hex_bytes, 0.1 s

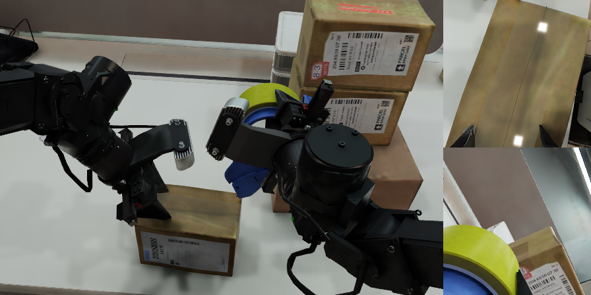R 84 357 463, -14 -2 99, 32 -95 3, 21. L -70 510 423, 55 83 8, 17 -2 -98, 48. Camera 623, 2 69 73, 100 -3 0

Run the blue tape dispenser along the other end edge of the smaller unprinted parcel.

7F67D7809800800800FFF8077FD7FB8088028066FC
